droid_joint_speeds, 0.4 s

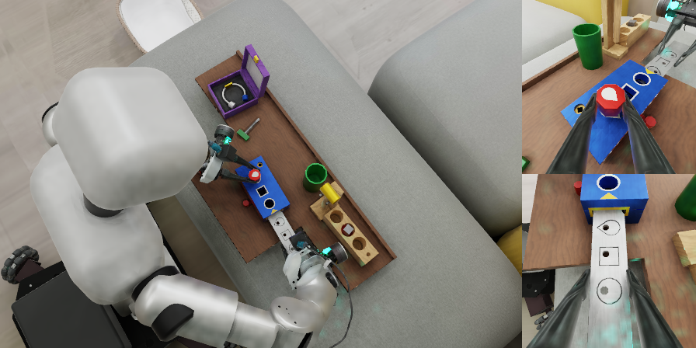R joints -72 -51 115 23 36 34 -31, 254 -163 73, 4 76 -64, 100 -5 0, 36. L joints -9 15 -29 -9 -12 -15 19, 258 8 113, 63 -70 -33, -74 -67 0, 26. Camera 101 -280 1145, 16 26 -95, 85 -53 0

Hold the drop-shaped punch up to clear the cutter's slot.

[-0.02, 0.15, -0.06, -0.21, 0.24, -0.15, 0.38, 0.17, 0.00, 0.00, 0.00, 0.00, 0.00, 0.00, 0.00, 0.50]
